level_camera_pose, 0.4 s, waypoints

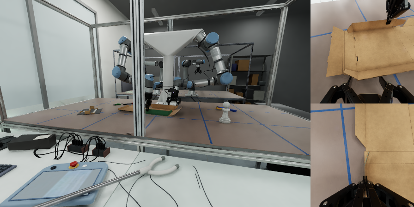R -72 302 1194, -7 99 10, 39 -7 92, 4. L 180 309 1354, -20 92 -33, -85 0 52, 88. Camera 341, 0 20 98, 100 0 0
R482575548493599510539493592004 L545577589480592467415500552088

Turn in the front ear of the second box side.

R482575548493599510539493592000 L544573585478594474424500565088
